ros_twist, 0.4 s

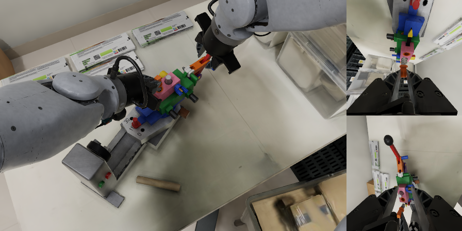R 471 -246 244, 28 11 -95, -95 -9 -29, 29. L 484 -127 228, 28 -75 -60, 92 39 -6, 12. Camera 117 23 809, 41 -21 -89, -47 -89 0

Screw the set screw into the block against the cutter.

right_twist: {linear: {x: -0.001, y: -0.002, z: 0.000}, angular: {x: -0.10, y: -0.03, z: 0.32}}
right_gripper: {position: 0.030}
left_twist: {linear: {x: 0.017, y: -0.007, z: -0.010}, angular: {x: 0.01, y: -0.12, z: -0.09}}
left_gripper: {position: 0.000}
